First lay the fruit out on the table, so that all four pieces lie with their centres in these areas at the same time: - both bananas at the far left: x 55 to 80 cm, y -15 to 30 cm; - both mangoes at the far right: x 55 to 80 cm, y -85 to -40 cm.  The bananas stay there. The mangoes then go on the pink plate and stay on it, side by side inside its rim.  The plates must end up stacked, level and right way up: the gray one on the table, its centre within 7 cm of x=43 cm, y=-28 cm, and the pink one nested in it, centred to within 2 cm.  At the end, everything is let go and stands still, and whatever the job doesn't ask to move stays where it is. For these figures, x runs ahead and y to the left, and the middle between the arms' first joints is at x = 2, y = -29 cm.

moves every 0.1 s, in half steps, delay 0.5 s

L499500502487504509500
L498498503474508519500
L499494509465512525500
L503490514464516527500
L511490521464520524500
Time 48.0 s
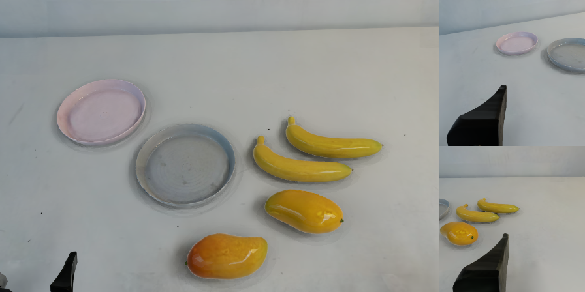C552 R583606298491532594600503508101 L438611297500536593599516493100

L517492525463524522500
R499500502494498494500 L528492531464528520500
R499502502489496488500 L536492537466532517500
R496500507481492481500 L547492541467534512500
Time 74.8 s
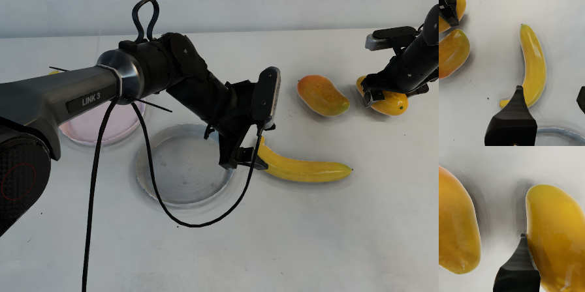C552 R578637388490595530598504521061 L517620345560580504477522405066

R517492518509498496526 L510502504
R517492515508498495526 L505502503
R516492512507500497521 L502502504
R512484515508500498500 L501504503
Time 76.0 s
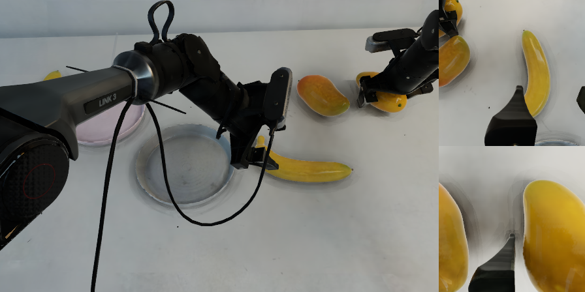C552 R580640391491594533598503521085 L521621345560580504477522405066

hold
hold
hold
hold
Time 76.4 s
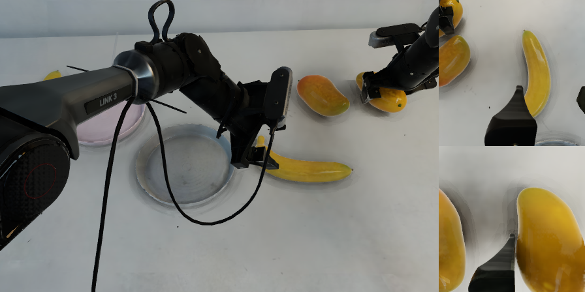C552 R581638393491593536598501521085 L521621345560580503477522405066

hold
hold
hold
hold
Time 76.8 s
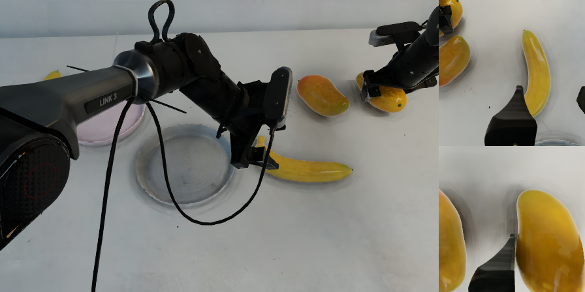C552 R581637393491593536598501521085 L521621345560580503477522405066

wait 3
R502474489
R504446479
R512434458500502500500
R520442442498506499500
R528462425496508500500
R529478419497510501500
R533482421500512500500
R531482425500512500500
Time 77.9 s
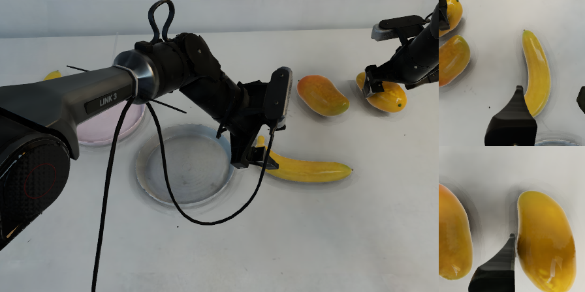C552 R581631392491593537598501522085 L521621345560580503477522405066

R531480425502512501500
R531480425502512501500
R531480425502512501500 L504508500
R531480425500512500500 L509516501
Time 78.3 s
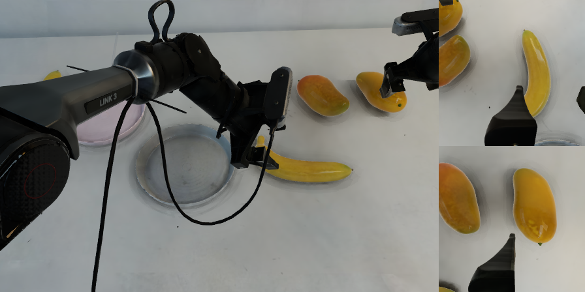C552 R585623379492593535598501518085 L521621345560580503477522405066

R529482424500512500500 L512520500
R529482424502512501500 L521534501
R530482422502512501500 L527546503
R528484428500512500500 L530552505
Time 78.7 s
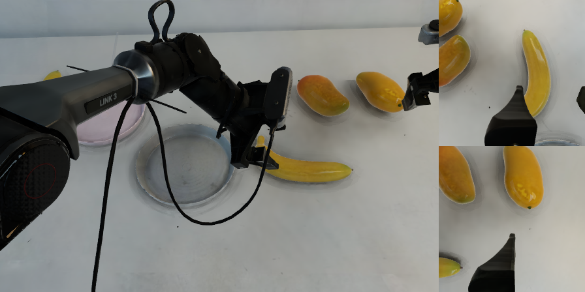C552 R589619368494593535599501514085 L521621345560580503477522405066

R519490451500508500500 L524538503
R515494457500506500500 L521532504
R513498456 L518526504
R513500456497504501500 L517524506
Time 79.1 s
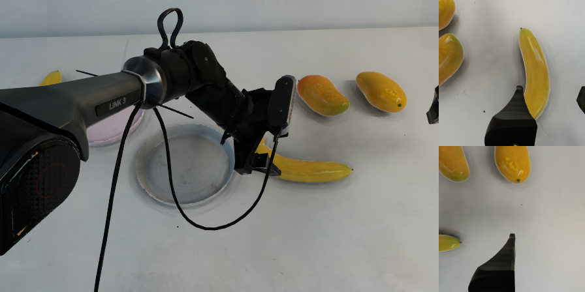C552 R594614355496593536600501508085 L522624344559581502476520405066

R510502461 L516520505
R507504467 L515514507
R504506472496504502500 L512510507
R503506473496504502500 L512508507
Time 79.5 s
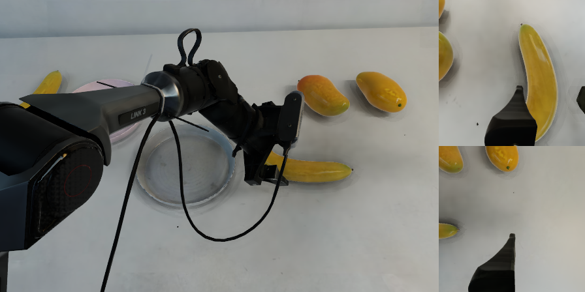C552 R598610346499593537600500503085 L526632344559581501475520405066

R499506478495504504500 L510504506
R501508479495502504500 L510506506
R501508479 L510506506
R500508481 L509506508
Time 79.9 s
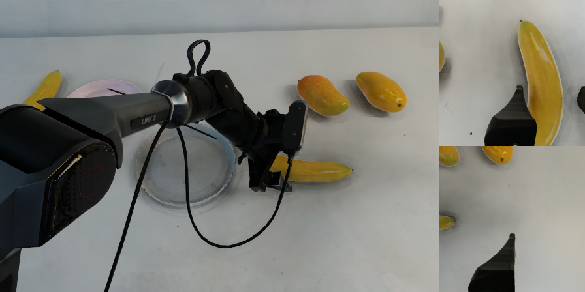C552 R601608340500593538600499502085 L528637344559581501475519405066

R498510485 L509502508
R497510486 L507500507503500499460
R497512489 L506498506503500499460
R496512491 L504498505503500499460
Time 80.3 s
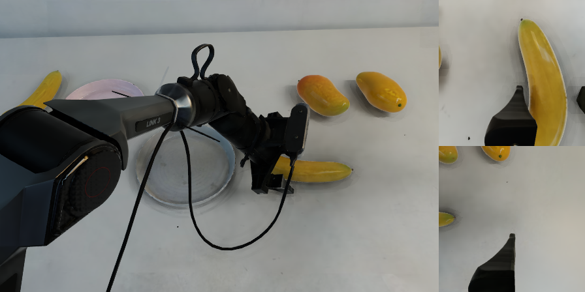C552 R601607338500593538600499501085 L529638344559581501475519405066

R496512491 L502500504503498499462
R496512491 L501500506503498499463
R497510493 L501500503503500499464
R498506496
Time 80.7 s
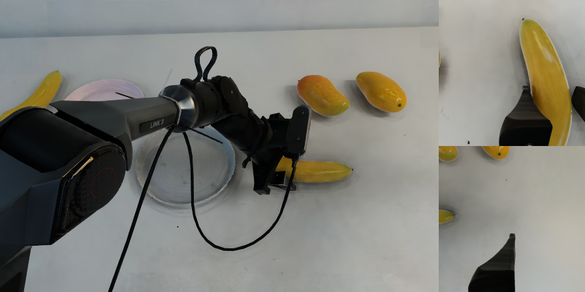C552 R602606337500593538600499501085 L530639345559581501475520405045

hold
hold
hold
hold
